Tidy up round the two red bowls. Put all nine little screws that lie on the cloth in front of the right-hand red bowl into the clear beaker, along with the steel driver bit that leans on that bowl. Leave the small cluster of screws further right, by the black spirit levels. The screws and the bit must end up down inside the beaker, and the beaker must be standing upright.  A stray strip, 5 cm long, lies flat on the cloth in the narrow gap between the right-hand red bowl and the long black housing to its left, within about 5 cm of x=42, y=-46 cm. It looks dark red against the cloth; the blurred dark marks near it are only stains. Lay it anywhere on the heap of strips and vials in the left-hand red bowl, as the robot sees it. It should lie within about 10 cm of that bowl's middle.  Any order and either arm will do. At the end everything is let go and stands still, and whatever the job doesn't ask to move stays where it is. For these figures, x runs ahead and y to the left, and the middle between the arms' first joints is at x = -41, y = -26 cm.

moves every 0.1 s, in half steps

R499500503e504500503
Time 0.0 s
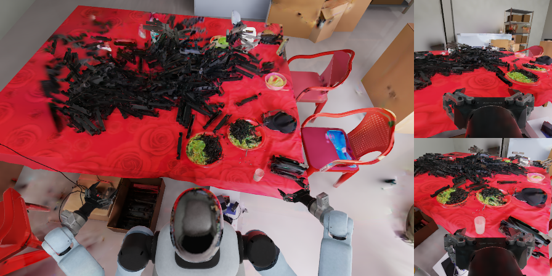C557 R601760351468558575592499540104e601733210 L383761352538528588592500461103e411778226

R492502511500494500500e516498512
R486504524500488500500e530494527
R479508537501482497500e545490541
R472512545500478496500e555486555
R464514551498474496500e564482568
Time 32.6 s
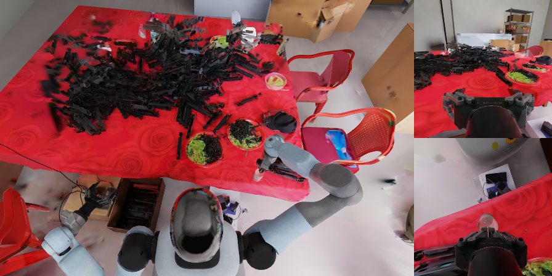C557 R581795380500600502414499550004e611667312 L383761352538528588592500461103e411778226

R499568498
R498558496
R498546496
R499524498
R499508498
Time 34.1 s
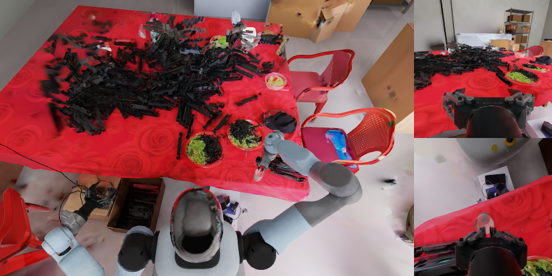C557 R579789383499600501412499548011e609666314 L383761352538528588592500461103e411778226

R453490560500490500500
R444516573500490500500
R442550573500488500500
R443568574500488500500
R448576564498490501500
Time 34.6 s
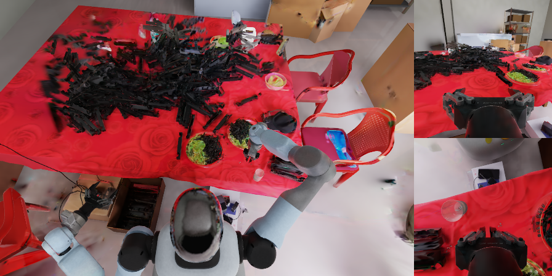C557 R566795399499600501408499539011e596668331 L383761352538528588592500461103e411778226

R452574562498492501500e453562573
R466556546e467552552
R474538532
R489516517
R494506506
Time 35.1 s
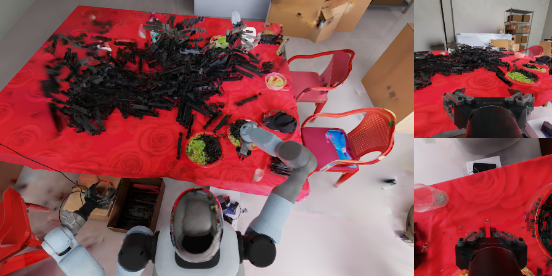C557 R558808409499600500406499535011e588679343 L383761352538528588592500461103e411778226

hold
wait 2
R492514486
R485526472
R489528472
R496522484
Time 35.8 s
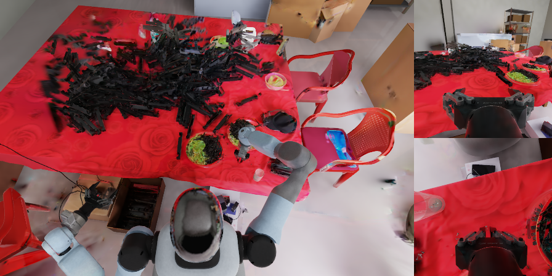C557 R555811406499600501406499535011e588680343 L383761352538528588592500461103e411778226

R503512496
R503508496
R502504499
R502504499
R504502498
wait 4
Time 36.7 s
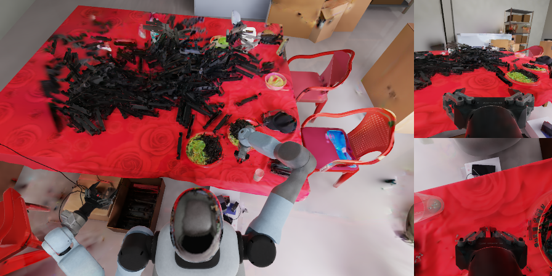C557 R555813405499600500406499535011e588680343 L383761352538528588592500461103e411778226

R502502499502498499494
R502504499502498499494
R501504497
hold
R499480498
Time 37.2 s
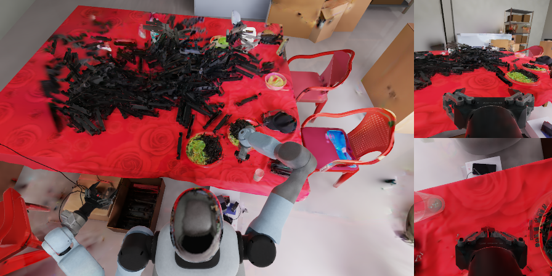C557 R556813406499600501406499535004e589680343 L383761352538528588592500461103e411778226

R499456498
R514426488500504500500
R527414474500506500500
R543418458500508500500
R548428449502510499500
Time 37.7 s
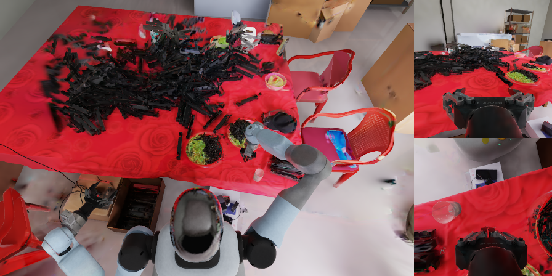C557 R561797400499600500408499539004e595671334 L383761352538528588592500461103e411778226

R557442442502514499500e567476418
R559452436501514502500e569488413
R556476435501512502500
R555494438500510500500
R543504449
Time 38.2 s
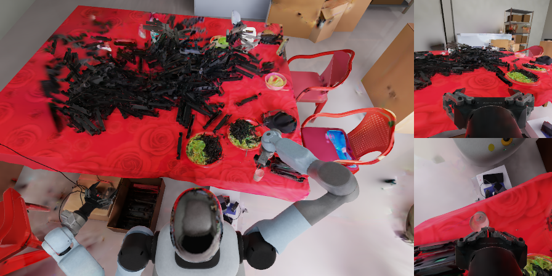C557 R578789383499600501414499550004e611668313 L383761352538528588592500461103e411778226

R529502466
R512498484
R503496496
R499496503
R499496503
R499496503
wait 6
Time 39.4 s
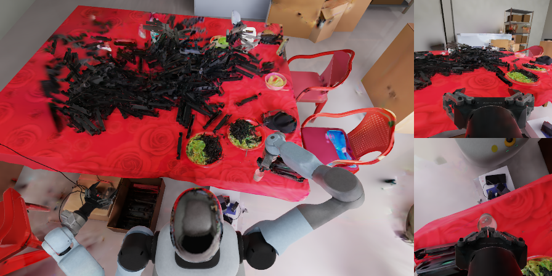C557 R581789380499600501414499551004e614670309 L383761352538528588592500461103e411778226

R500522500
R500544500
R499564494
R500568496
R498558496
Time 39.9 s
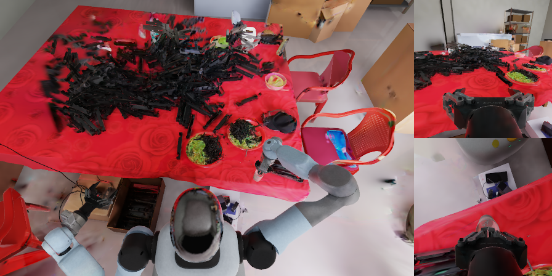C557 R581801380500600501413499550004e614673313 L383761352538528588592500461103e411778226

R498546496
R499524498
R501510497
hold
hold
hold
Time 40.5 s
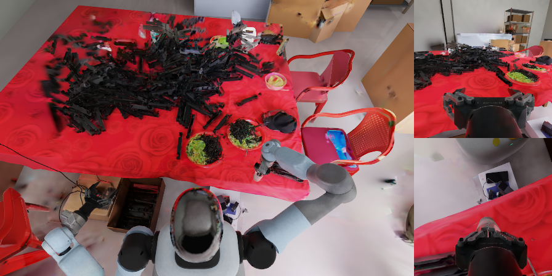C557 R581805380499600501414499550004e613675316 L383761352538528588592500461103e411778226

R500500500500502500508
R500498500500500500508
R500474500500500500506
R500448500
R499430503
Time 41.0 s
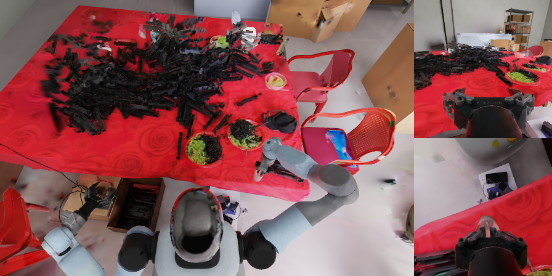C557 R581799380500600500414500551011e613673314 L383761352538528588592500461103e411778226

R499424503501502502500
R497438524501508502500
R496452543502510499500
R497482565501510497500
R493506579500512500500
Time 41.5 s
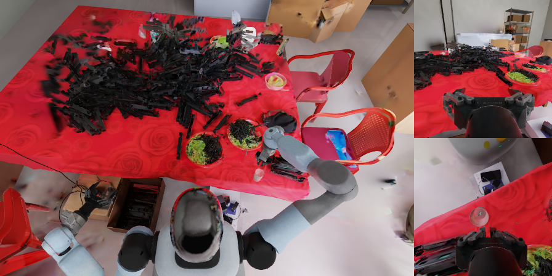C557 R579788390499600501418499557011e609668316 L383761352538528588592500461103e411778226

R494540574500512500500
R497560565502512499500
R496574552500512500500
R497578545500510500500
R498562533500506500500
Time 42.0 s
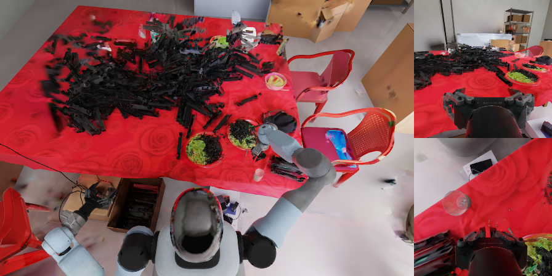C557 R578803404499600501423498564011e600676332 L383761352538528588592500461103e411778226

R499544523
R499520514
R500506504
hold
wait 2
R490512490500512500500
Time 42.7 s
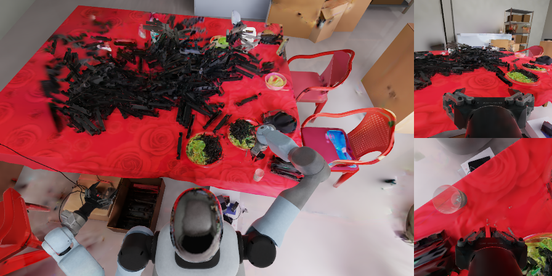C557 R578808406499600502425498566011e599679335 L383761352538528588592500461103e411778226

R481526481500522500500
R483528477497512499500
R492522486
R498512496
R501508497
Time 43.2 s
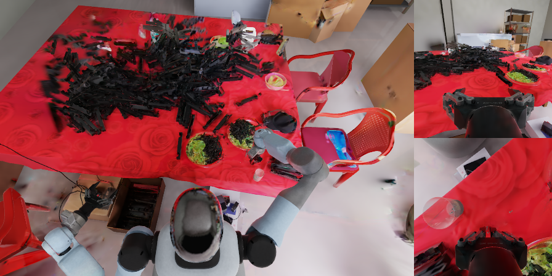C557 R575812404500600501430499571011e598681336 L383761352538528588592500461103e411778226

hold
hold
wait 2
R500502500500500500494
R500504500500500500493
hold
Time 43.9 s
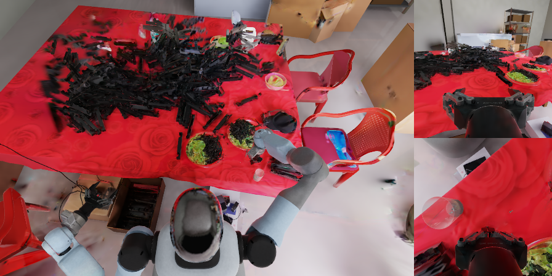C557 R575813404500600501430499571004e598681336 L383761352538528588592500461103e411778226

hold
R499474498
R501444497500502500500
R502406487501516502500
R505390472501530502500
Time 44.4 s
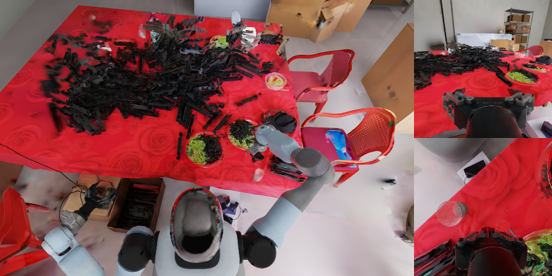C557 R576800401500600501436499577004e601675331 L383761352538528588592500461103e411778226

R510404456500538500500
R509426445500542500500
R513464427500540500500
R516490416501538502500
R511504424499524503500
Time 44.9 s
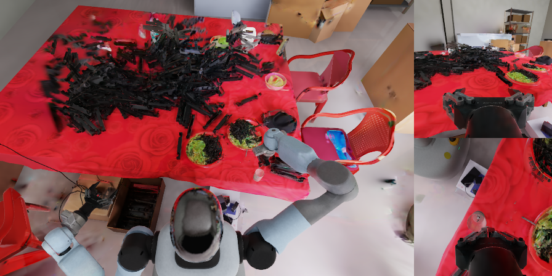C557 R581789386501600501468499595004e610668314 L383761352538528588592500461103e411778226

R504504441499512503500
R500500470
R499498489
hold
hold
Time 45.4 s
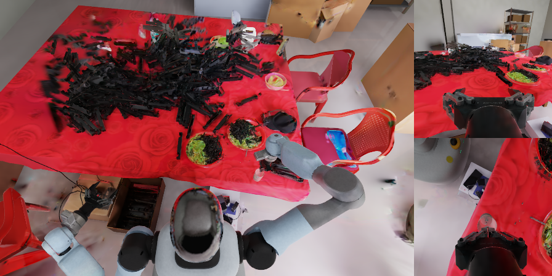C557 R581789380500600501471499596004e614669309 L383761352538528588592500461103e411778226

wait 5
R500522500
R498544501
R501564497
R502568499
R501556497
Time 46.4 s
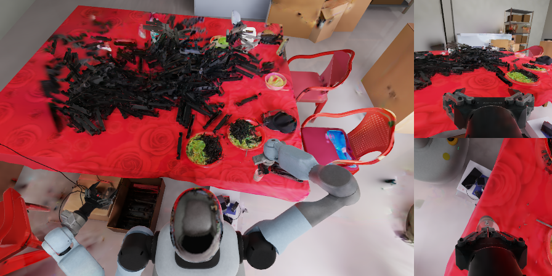C557 R581801380499600501471499596004e613672313 L383761352538528588592500461103e411778226

R499544498
R499522503
R501508502
R500500504
hold
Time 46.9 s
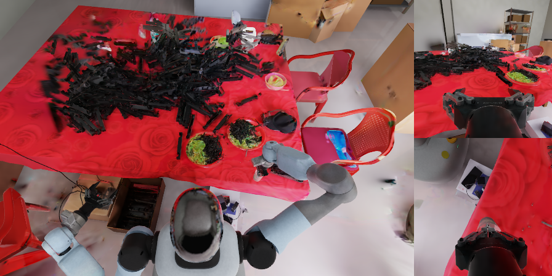C557 R581805380500600501471499596004e613674315 L383761352538528588592500461103e411778226

hold
R500500500500500500509
R500498500500500500509
R500472500500500500507
R500446500
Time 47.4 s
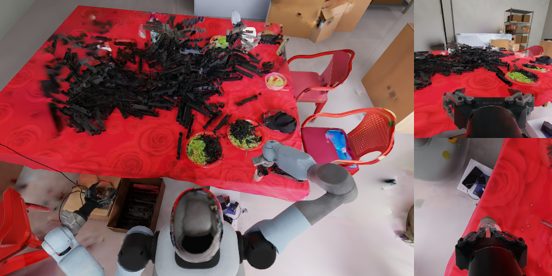C557 R581802380500600501471499596012e613673315 L383761352538528588592500461103e411778226

R497428504502504499500
R496424502500508500500
R484440520501518502500
R474456539501526502500
R460486556500528500500
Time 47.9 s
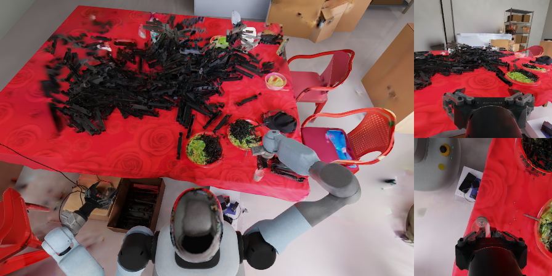C557 R577787385500600501486499599012e610668314 L383761352538528588592500461103e411778226

R451510570500530500500
R452544567499532498500
R456566565499532498500
R460578556500528500500
R463576554500524500500
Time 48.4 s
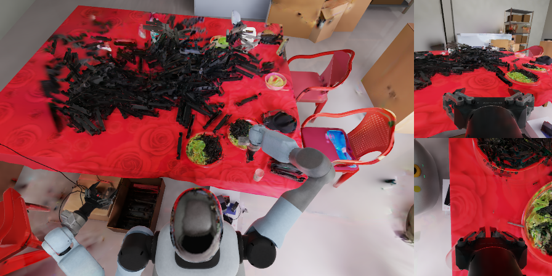C557 R565799400501600501511499599012e600674332 L383761352538528588592500461103e411778226

R473558538500514500500e453528553
R481540528500506500500e457512539
R499518514
R504508503
hold
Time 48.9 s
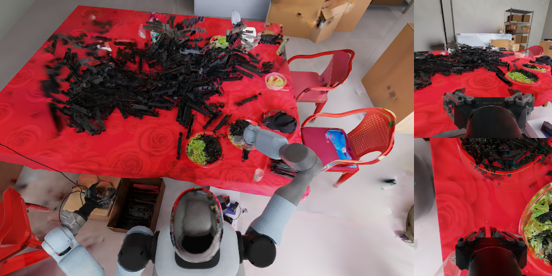C557 R561807407501600501518499598012e592679340 L383761352538528588592500461103e411778226

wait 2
R491514500
R479526503
R482526501
R491518500e478498514
R498510501e478490510
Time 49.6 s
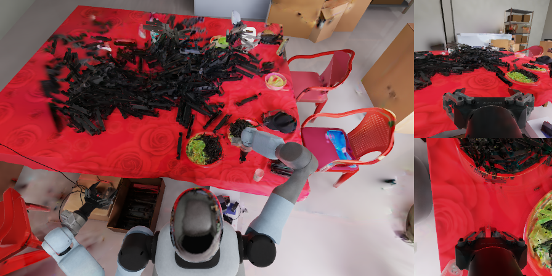C557 R558813406500600501518499598012e589680343 L383761352538528588592500461103e411778226

R503504501
R504502503
hold
hold
hold
hold
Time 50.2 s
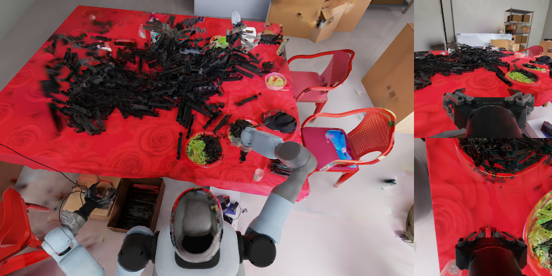C557 R558813407500600501518499598012e588680343 L383761352538528588592500461103e411778226

R500502500500500500493
R500504500500500500493
hold
Re485490506
R501478497e483472498
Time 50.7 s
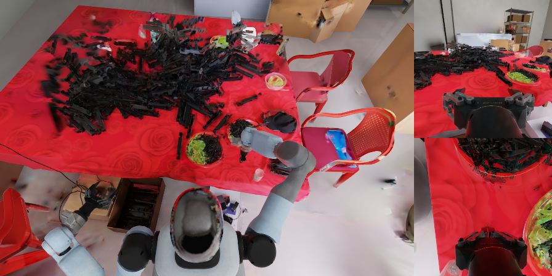C557 R558813407500600501519499598004e587679343 L383761352538528588592500461103e411778226

R503454496
R513426486
R524414473500504500500
R540418456500506500500
R543426445501506502500e528432430
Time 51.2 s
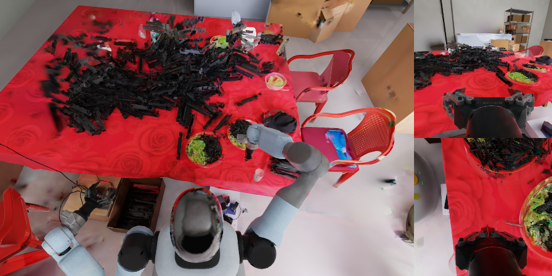C557 R565796400501600501521499598004e592666333 L383761352538528588592500461103e411778226

R551442434501508502500e528438426
R556452431500508500500
R555476429500506500500
R551494431500506500500
R537504443e518482458
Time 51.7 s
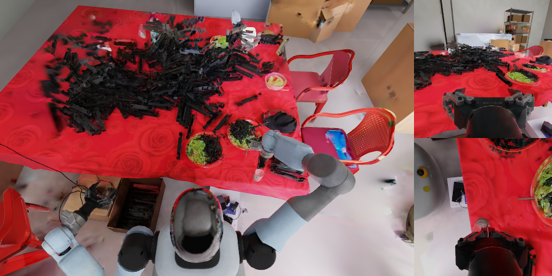C557 R579789383501600501527499596004e600657316 L383761352538528588592500461103e411778226

R525502462e502482474
R513498482
R502498495
hold
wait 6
R498520501
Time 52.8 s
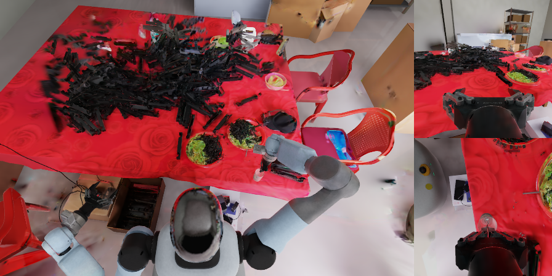C557 R581789380501600501527498596004e600655314 L383761352538528588592500461103e411778226

R496542502
R498564496
R501570497
R500558496e490522535
R500544496e485514531
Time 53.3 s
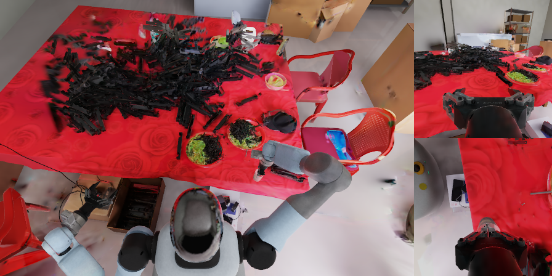C557 R580802380500600501527499596004e601661320 L383761352538528588592500461103e411778226

R504524498
R504510498
hold
hold
hold
hold
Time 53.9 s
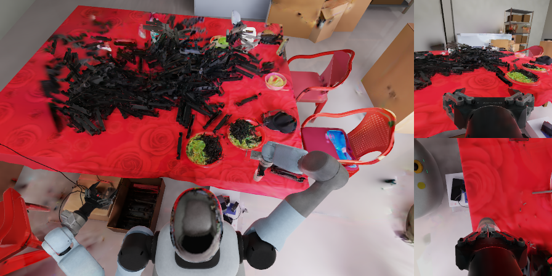C557 R581805380501600501527499596004e599662322 L383761352538528588592500461103e411778226

R502500499500500500509
R502498499500500500509
R501474497500500500506
R500448500
R500430504
